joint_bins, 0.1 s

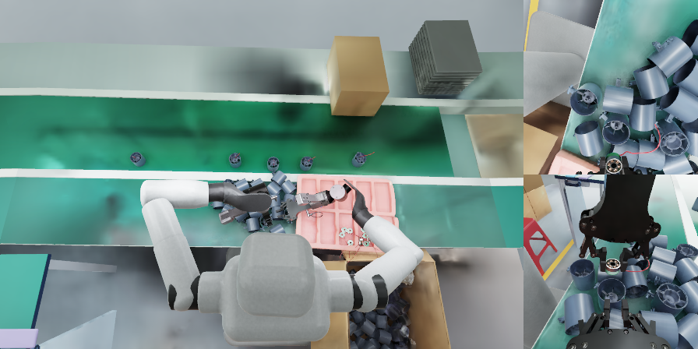R joints 28 45 -61 -82 30 -15 62, 289 -41 97, -23 89 -39, 97 25 0, 16. L joints -82 26 105 -108 63 -65 -31, 271 16 132, -8 -12 -99, 93 34 -12, 22. Camera 32 29 1347, 32 0 -95, 0 -100 -1

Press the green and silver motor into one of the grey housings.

132 128 122 128 128 129 126 53 122 119 135 128 118 130 117 0
